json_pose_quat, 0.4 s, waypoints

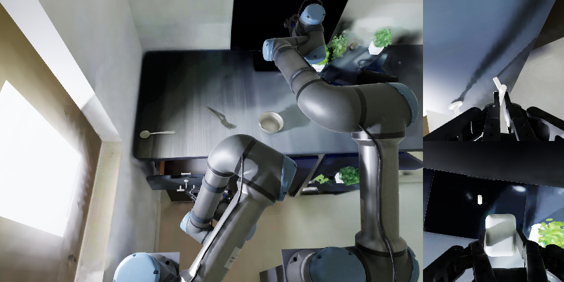R 909 -317 267, 34 0 -94, 15 -99 5, 44. L 336 156 67, 59 75 -29, -43 -1 -90, 7. Camera -32 60 1146, 49 -1 -87, -2 -100 -1
{"right": {"position": [0.909, -0.317, 0.267], "rotation": [0.012, 0.982, 0.077, 0.174], "gripper": 0.044}, "left": {"position": [0.336, 0.156, 0.067], "rotation": [0.588, -0.702, 0.389, -0.098], "gripper": 0.007}}

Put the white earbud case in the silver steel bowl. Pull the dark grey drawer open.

{"right": {"position": [0.910, -0.316, 0.271], "rotation": [0.012, 0.981, 0.077, 0.176], "gripper": 0.003}, "left": {"position": [0.250, 0.155, 0.068], "rotation": [0.587, -0.703, 0.390, -0.098], "gripper": 0.000}}
